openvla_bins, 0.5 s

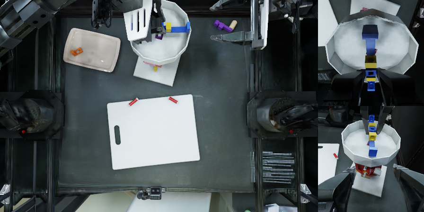R 139 -206 411, -94 1 33, -4 -100 -7, 61. L 7 -205 426, 41 3 91, -1 -100 4, 18. Camera 701, 1 -3 -100

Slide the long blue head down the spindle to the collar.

128 128 128 128 128 128 255 128 128 130 128 130 127 0
